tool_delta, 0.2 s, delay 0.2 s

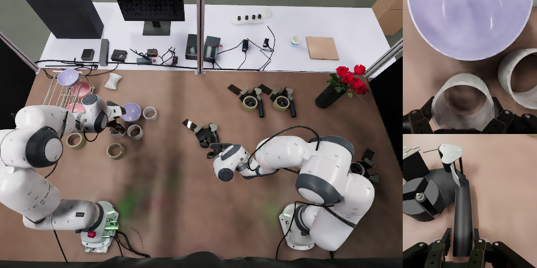R 112 1158 358, -1 83 56, 100 0 1, 38. L -510 1144 498, 0 100 0, 88 0 -47, 85. Camera 1182, 1 92 38, 100 -1 0

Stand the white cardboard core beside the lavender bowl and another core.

R500500500500500500509 L497501506500500500464
